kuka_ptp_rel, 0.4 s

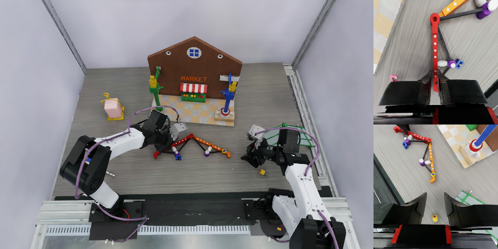R joints -6 48 26 -31 -47 -44, 207 -219 91, 48 68 -55, 81 -59 -2, 48. L joints -32 92 48 -16 16 27, 271 104 24, 25 -48 -84, -89 -46 0, 12. Camera -162 7 966, 50 1 -87, -1 -100 -2

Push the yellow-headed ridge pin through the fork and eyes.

R: PTP_REL {A1 4.84, A2 4.50, A3 9.20, A4 -13.17, A5 13.53, A6 -1.84}
L: PTP_REL {A1 0.00, A2 0.00, A3 -0.04, A4 0.06, A5 0.03, A6 -0.06}
L: GRIP(0.0)
